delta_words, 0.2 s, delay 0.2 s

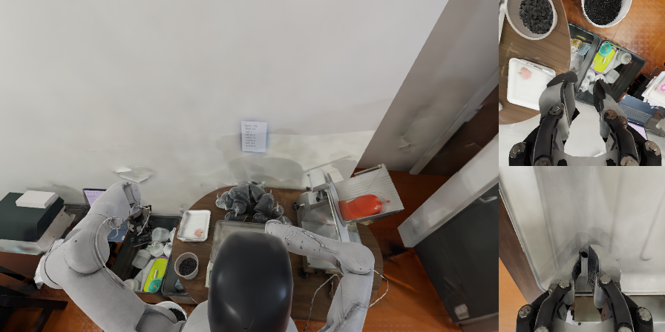R 97 1087 420, -12 99 1, 8 0 100, 7. L -434 917 428, 10 96 -25, -92 0 -38, 18. Camera 1214, 2 72 69, 100 -2 0

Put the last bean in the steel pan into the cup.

R left 1 up 21 near 1 close 7 L right 0 tipaway 0 open 1
